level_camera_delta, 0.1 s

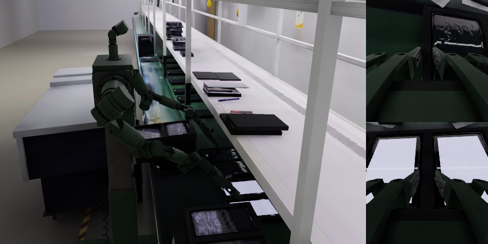R 299 1045 1712, 67 73 13, 15 4 -99, 36. L 245 1045 2363, 60 80 -2, 15 -13 -98, 26. Camera 1087, 0 34 94, 100 0 0

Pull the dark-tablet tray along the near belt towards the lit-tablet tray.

R500500500500500500498 L500500500500500500499
